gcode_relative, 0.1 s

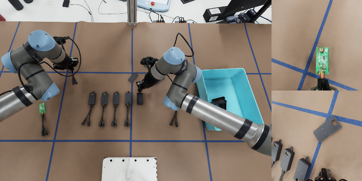R 477 -55 30, -17 45 -88, 29 -83 -48, 0. L 602 341 55, 17 5 -98, 30 -95 0, 12. Camera 193 -21 796, 34 -1 -94, -1 -100 1

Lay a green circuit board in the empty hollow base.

T1 G91 G1 X0.1 Y0.1 Z-1.7 A-0.2 B-0.1 C-0.2 S0.0
T2 G91 G1 X-14.5 Y-22.2 Z1.5 A0.0 B0.0 C-1.2 S0.0
